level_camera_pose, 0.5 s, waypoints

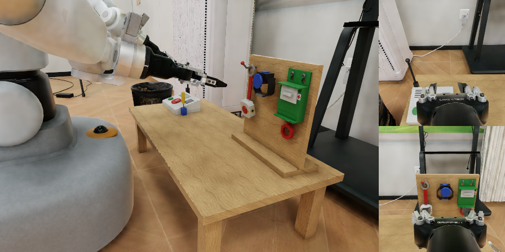R 68 116 604, 90 27 33, 35 0 -94, 78. L -40 151 1037, 74 58 35, 42 0 -91, 54. Camera 559, 0 36 93, 100 0 0
R517529401590527533535500406078 L490538509574558535542500409054

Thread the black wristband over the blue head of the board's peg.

done
